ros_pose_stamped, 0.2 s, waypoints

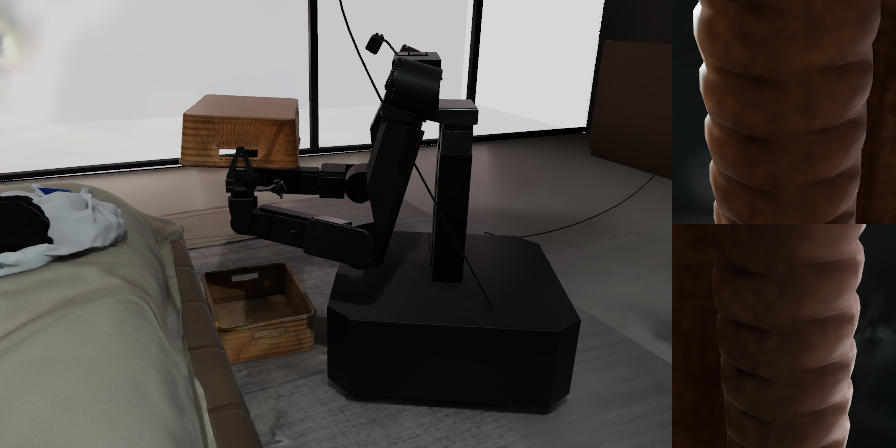R 567 -183 611, -2 6 100, 14 -99 6, 8. L 513 192 622, 0 -7 100, 14 -99 -7, 9. Base. Camera 131 1534 941, 11 -93 -34, -99 -11 0
right_pose: {position: {x: 0.5673, y: -0.1835, z: 0.6112}, orientation: {x: 0.006, y: -0.032, z: -0.997, w: 0.070}}
right_gripper: {position: 0.0080}
left_pose: {position: {x: 0.5129, y: 0.1918, z: 0.6221}, orientation: {x: 0.002, y: 0.036, z: -0.997, w: 0.071}}
left_gripper: {position: 0.0086}
base: {forward: 0.0000, left: 0.0000, turn_left: 0.000}

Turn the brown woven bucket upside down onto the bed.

right_pose: {position: {x: 0.5667, y: -0.1837, z: 0.6147}, orientation: {x: 0.013, y: -0.034, z: -0.997, w: 0.070}}
right_gripper: {position: 0.0000}
left_pose: {position: {x: 0.5129, y: 0.1918, z: 0.6222}, orientation: {x: 0.002, y: 0.036, z: -0.997, w: 0.070}}
left_gripper: {position: 0.0000}
base: {forward: 0.0008, left: 0.0099, turn_left: -0.012}
